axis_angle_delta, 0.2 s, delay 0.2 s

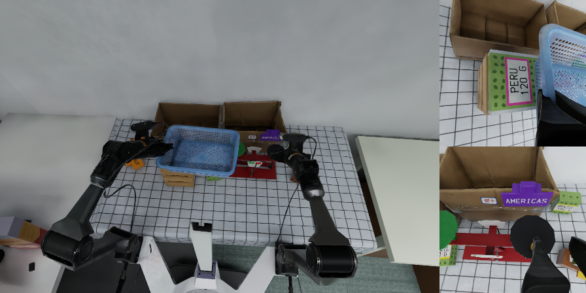R 355 -272 233, 71 5 -70, 7 -100 -1, 36. L 298 175 291, 56 -36 -74, -5 -91 40, 5. Camera -155 -40 1026, 54 3 -84, 7 -100 2

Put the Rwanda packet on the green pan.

right position: -1.6 -6.9 -2.7; rotation: 0.09 0.37 -0.92 13.9; gripper: 7.1
left position: -3.7 -10.9 -3.2; rotation: -0.75 0.35 -0.56 13.5; gripper: 0.0
